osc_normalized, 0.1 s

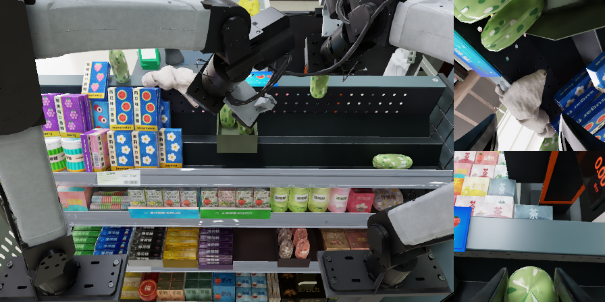R 340 -206 220, 70 -1 -71, 1 -100 3, 34. L 289 22 197, 67 20 -71, -67 57 -47, 47. Camera -232 2 566, 69 -2 -72, -2 -100 1

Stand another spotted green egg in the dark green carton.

[-0.017, 0.044, 0.002, 0.005, 0.008, 0.002, 0.40, 0.015, 0.045, 0.014, -0.086, -0.013, 0.064, -0.07]
